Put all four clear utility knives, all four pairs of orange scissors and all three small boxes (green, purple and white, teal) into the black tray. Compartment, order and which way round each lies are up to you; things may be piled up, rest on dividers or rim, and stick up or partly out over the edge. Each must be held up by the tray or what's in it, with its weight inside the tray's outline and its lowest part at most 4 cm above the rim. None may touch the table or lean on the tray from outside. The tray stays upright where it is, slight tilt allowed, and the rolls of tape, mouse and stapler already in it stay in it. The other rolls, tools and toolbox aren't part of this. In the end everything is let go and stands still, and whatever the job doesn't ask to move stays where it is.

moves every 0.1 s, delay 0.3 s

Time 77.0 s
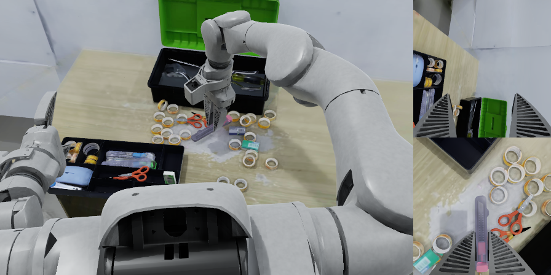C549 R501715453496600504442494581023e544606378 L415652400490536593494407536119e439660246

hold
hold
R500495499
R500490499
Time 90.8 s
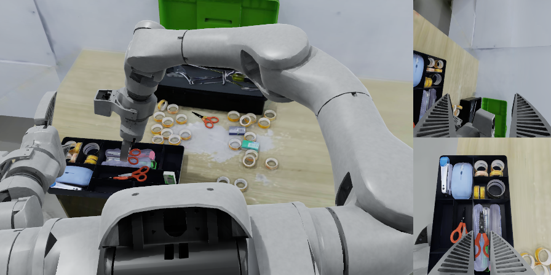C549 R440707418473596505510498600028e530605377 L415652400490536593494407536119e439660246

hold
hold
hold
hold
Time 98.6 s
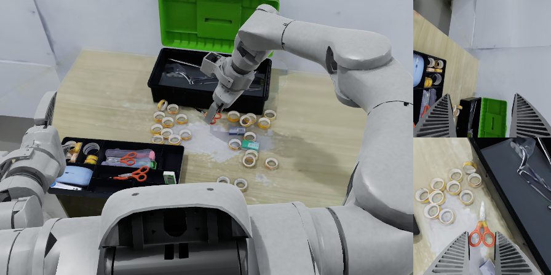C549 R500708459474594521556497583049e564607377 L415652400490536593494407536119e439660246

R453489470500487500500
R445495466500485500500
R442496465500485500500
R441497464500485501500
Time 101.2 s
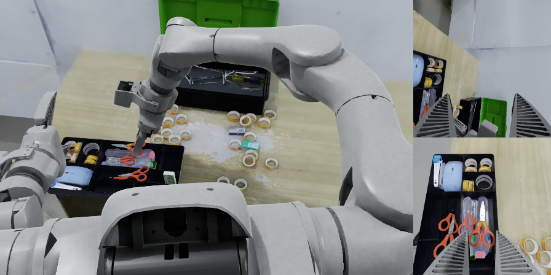C549 R448706425466594506510497599049e542607378 L415652400490536593494407536119e439660246

hold
hold
R503501500
R503501500
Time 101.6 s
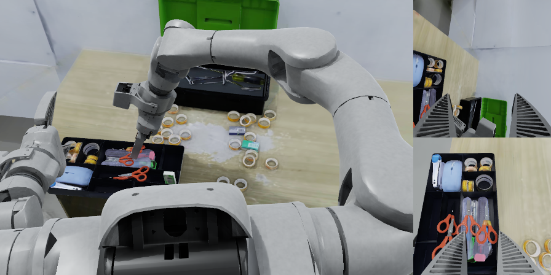C549 R446706425466594505510498600058e541607378 L415652400490536593494407536119e439660246

R502500500
hold
hold
hold
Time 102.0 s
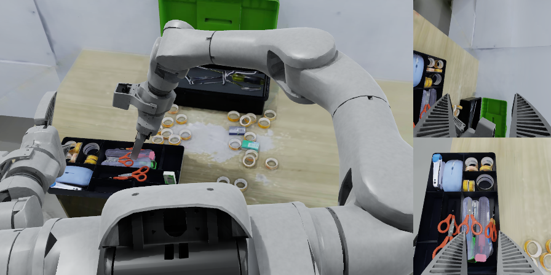C549 R447707425467594505510498599058e541607378 L415652400490536593494407536119e439660246

hold
R502497500
R504495501
R514490504500500499500
R524487506500500498500
R536487512500499496495
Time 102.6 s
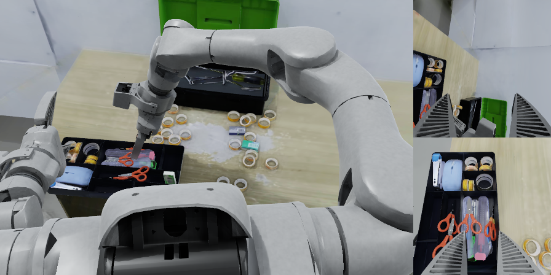C549 R448706425467594505510498600058e542606378 L415652400490536593494407536119e439660246

R543488517501499495495
R547491522501499495494
R550495523501499494494
R554496526501499494494
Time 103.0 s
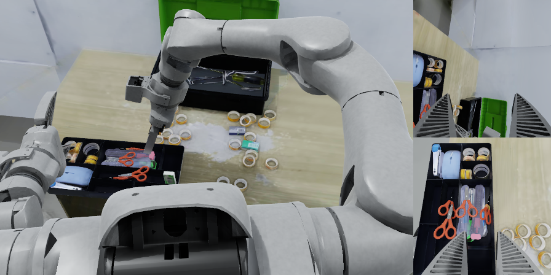C549 R461702429473596504509498600053e548602379 L415652400490536593494407536119e439660246

R555496527501499494494
R557496527501499493494
R556496526500499493494
R552498525500499494500
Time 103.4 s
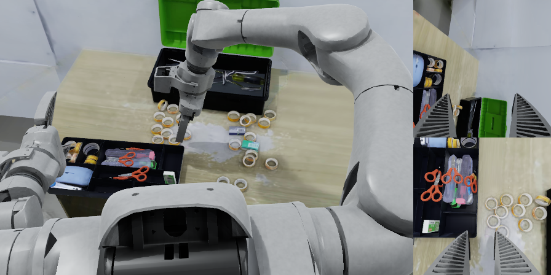C549 R484702438482598504507497600045e554597380 L415652400490536593494407536119e439660246

R550501524501499494500
R543506520500498495500
R538509518500498496500e502512499
R527513512500499497500
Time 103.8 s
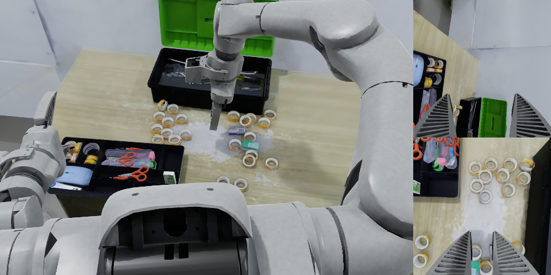C549 R506702447493600504505496600040e558595379 L415652400490536593494407536119e439660246

R518515506499500498500
R508512502
R501510499
R499506499
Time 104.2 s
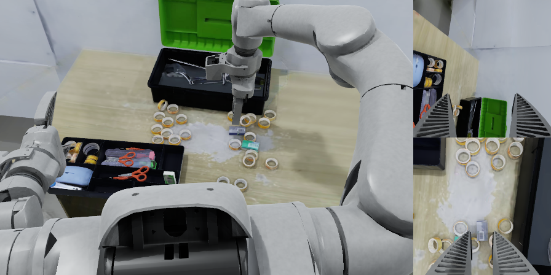C549 R519705453498600504504496600040e559598379 L415652400490536593494407536119e439660246

R499503500
R499502500
R499502499
R499502499
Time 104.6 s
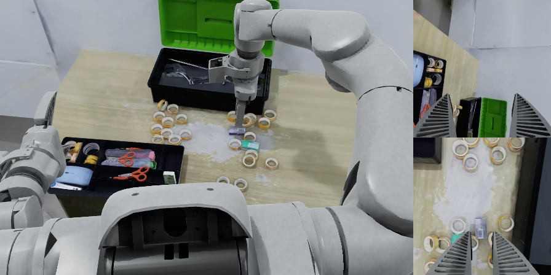C549 R520707453498600504504496600040e558600379 L415652400490536593494407536119e439660246

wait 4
R498504499
R497508499500498500500
R496514499
R496517500500498499500
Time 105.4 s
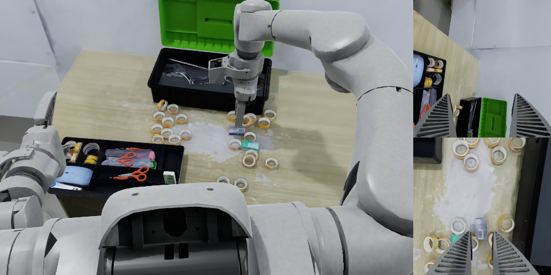C549 R520708453498600504503496600040e558601379 L415652400490536593494407536119e439660246

R498518500
R498516499
R500513500
R500510501
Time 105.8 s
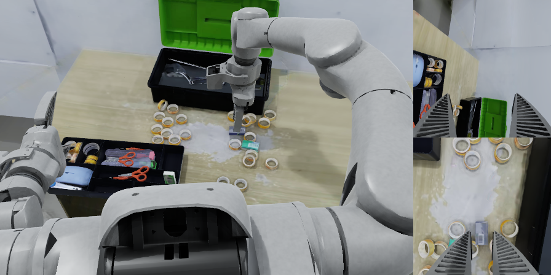C549 R518714453499600503500497600040e556604378 L415652400490536593494407536119e439660246

R500507501
R500505501
R500503501
hold
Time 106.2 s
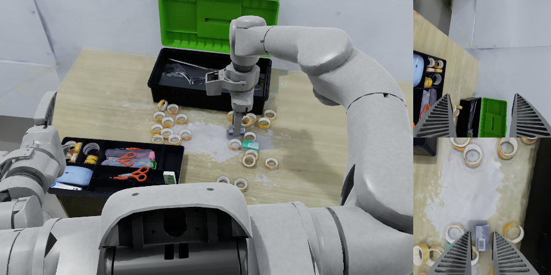C549 R518718453499600503500497600040e554608378 L415652400490536593494407536119e439660246

R499500501500500500495
R499500501500500500495
R500500501500501500495
R500500500500501500495
